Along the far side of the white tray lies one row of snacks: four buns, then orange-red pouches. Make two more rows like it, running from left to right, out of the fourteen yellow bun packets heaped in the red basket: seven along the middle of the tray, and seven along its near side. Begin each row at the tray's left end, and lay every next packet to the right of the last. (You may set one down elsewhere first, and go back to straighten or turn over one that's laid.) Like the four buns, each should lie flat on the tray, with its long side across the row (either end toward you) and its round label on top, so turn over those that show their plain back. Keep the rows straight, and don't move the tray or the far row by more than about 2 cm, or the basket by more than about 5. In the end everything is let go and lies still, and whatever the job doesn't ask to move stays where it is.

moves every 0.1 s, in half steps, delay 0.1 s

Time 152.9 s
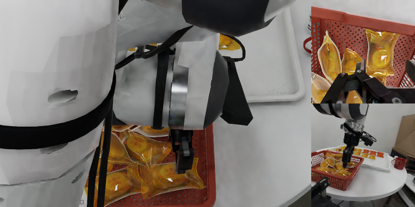C550 R486693375487599498512500401068e492534317

R491578508
R491592514
R492592516
R494586516
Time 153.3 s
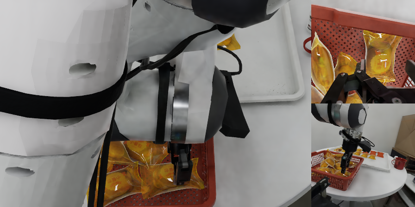C550 R484702374487599497513498401068e493539323

R496566517
R499548517
R502526517504502498460
R504512514505502497460
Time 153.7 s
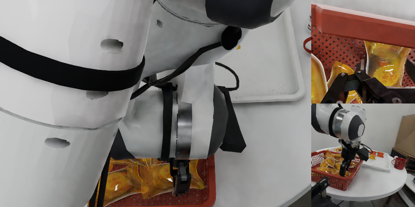C550 R483711374486599496513498401067e495546330

R504502511505502497460
R501498508504502498460
R499498507504502498460
R501496506504502498460
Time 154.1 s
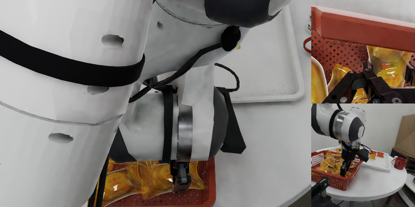C550 R483712374487599497512499401049e495547331

R499496504504502498460
R499494504
R497492503
R499492502
R499490502
R497490500
R497476497
R495464493
R498428496
R501394498
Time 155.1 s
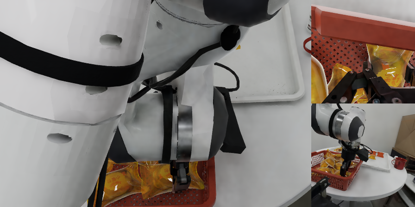C550 R483711375487599498512499401049e494546330

R508362499
R517344496
R519380487
R516422477497496495490
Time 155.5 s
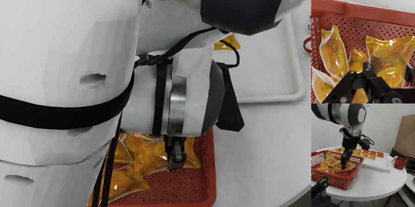C550 R483696378485599500510502401049e493537320

R510462472497496495490
R502484478
R501490483
R505490488
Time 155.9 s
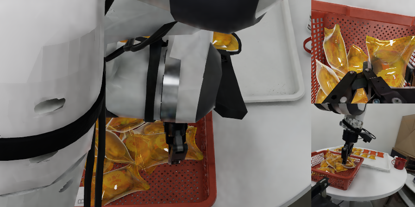C550 R484690376487599499511501401049e490531314

R506490492
R507490495
R504492498
R501496498
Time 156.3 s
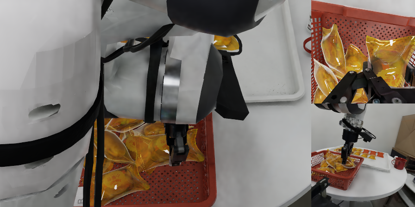C550 R484689375487599499512500401049e489531313

hold
hold
hold
hold
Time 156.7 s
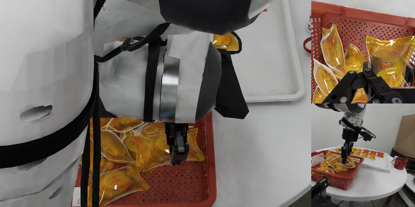C550 R484688375488599499512500401049e488530312

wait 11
R511486527501512498490
R523470550503524497490
R541464589507540495490
R552460616508552494490
R561464639508562494490
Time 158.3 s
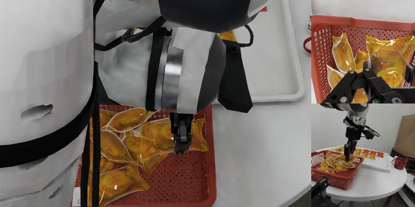C550 R488685382489599503500503400049e488530313

R568472653509570495490
R572486664511574499490
R572498669512578502490
R574508671513578506490
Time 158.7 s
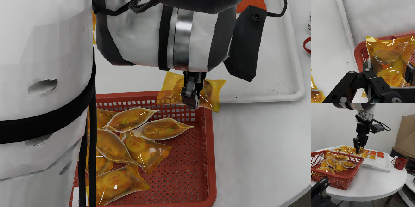C550 R498679403495599513467510406049e487532318

R575514669515578507490
R575520666516574508490
R575524666516574508490
R577530670519574511490
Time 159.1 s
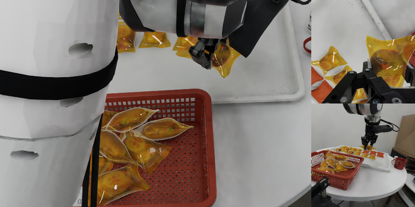C550 R509678425499598521435516426049e489540328

R579536677521578512490
R582548680523578514490
R585560682524580515490
R585582680527578517490
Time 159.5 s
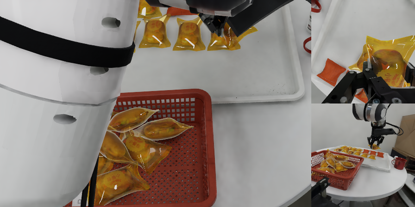C550 R519680448503595530411516456049e489553340

R584598677527578517490
R579614662527570517490
R575624651527564515490
R556622614521544509490
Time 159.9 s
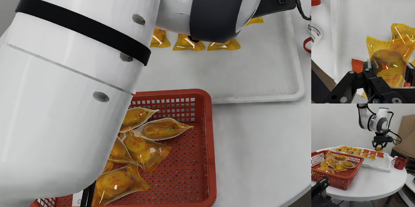C550 R528690470506592539401510493049e489574351

R543616583513526503490
R531588554507514501490
R526564535503510500490
R522542524503508500490
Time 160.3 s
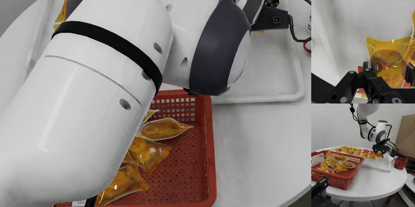C550 R532706480509589544400507506049e487598356

R520528517501506498490
R515520510500506500514
R512516505500506500514
R510514501500506500514
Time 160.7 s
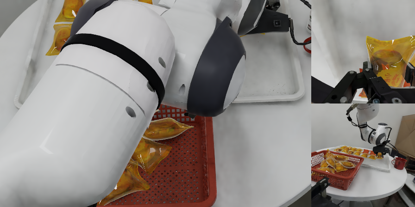C550 R533708483509589545400507507052e486606356

R510514498497504500509
R511514496
R509516495
R509514495
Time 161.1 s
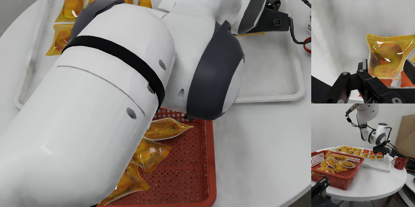C550 R534708483509589545400507507063e486608356

R507512495
R504506498
hold
hold
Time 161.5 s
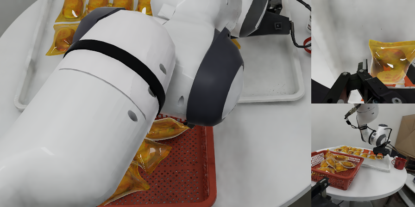C550 R535710483510589544401507508063e486610355

R496486489
R492478478
R487448466499502504500
R480420455498506509500
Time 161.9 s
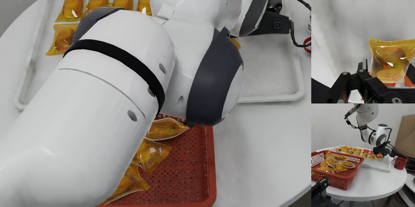C550 R534710483510589545401507509063e486608355

R464392431491512524500
R446374408485518537500
R424374388478524549500
R407380371472526555500
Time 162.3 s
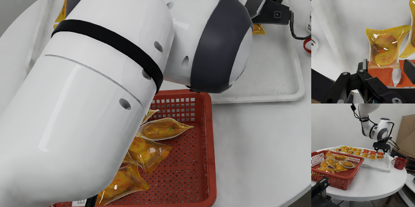C550 R533698480505590543401498517063e488592355

R388394350466530560500
R374408333462534565500
R364430319458536566500
R362444312456536565500
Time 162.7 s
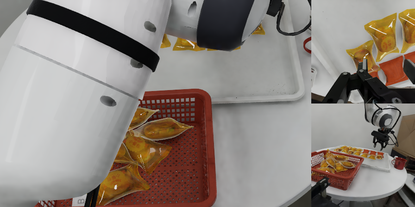C550 R522684465484594530411473536063e491571349

R365462315457536558500
R369472323457534552500
R367480325455534551500
R365482325452534551500
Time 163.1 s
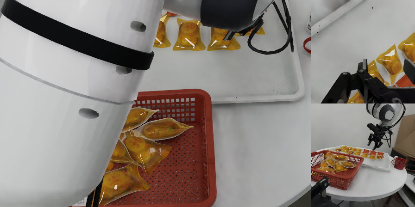C550 R507681443460590515430459559063e492558341

R366488326449532549500
R371490327448532547500
R376498340449530543500
R380504351450526539500
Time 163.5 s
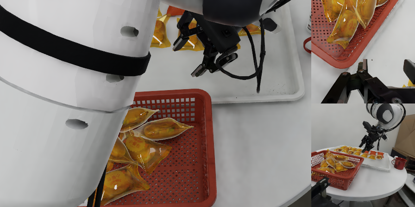C550 R490682422439579501453463580063e493553337

R388512378460520529500
R395520405469514521500
R422510438481508513500
R445500460491504508500
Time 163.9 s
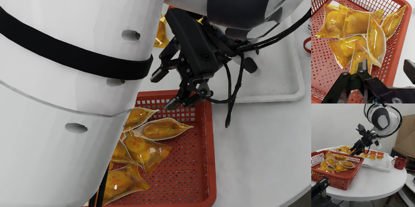C550 R477687407428569492466474591063e494552336

R466492475
R476488482
R477488484
R477488484
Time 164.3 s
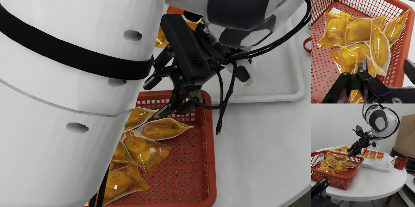C550 R474688405426567491468476592063e494552336

R482488485
R489488485
R498490490
R502494494
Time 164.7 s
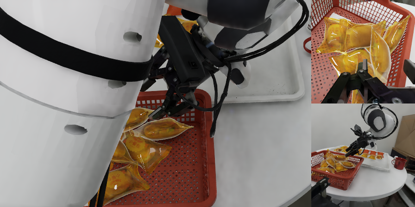C550 R471687403425566491468476592063e494551336

R503498500
hold
R500504503
R500504503
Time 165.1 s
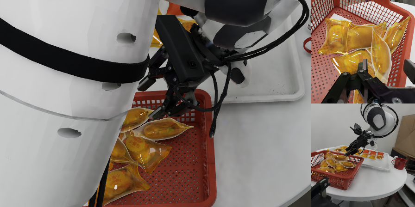C550 R471686402426567492468476592063e494550334

R500504503
R500504503
R500504503
R500504503
R500504503
R500504503
R500504503
R500504503
R500504503
R500504503
R500504503
R502502504
R502502504
R502500504
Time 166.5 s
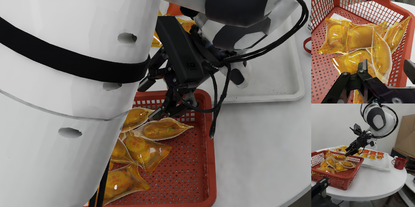C550 R471686402426567492468476592063e494550334

hold
hold
hold
hold
